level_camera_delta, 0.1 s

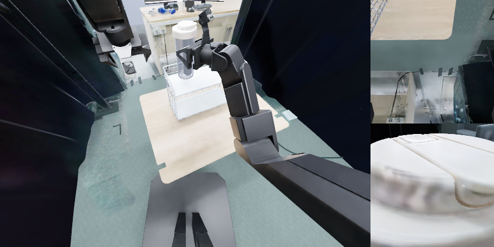R -1 199 439, -75 15 64, 65 0 76, 67. L -194 207 378, -16 91 39, -93 -1 -37, 99. Base. Camera 544, 0 86 50, 100 0 0

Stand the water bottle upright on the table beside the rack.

R500498500501500500485 L500500500500500500499 B500500500
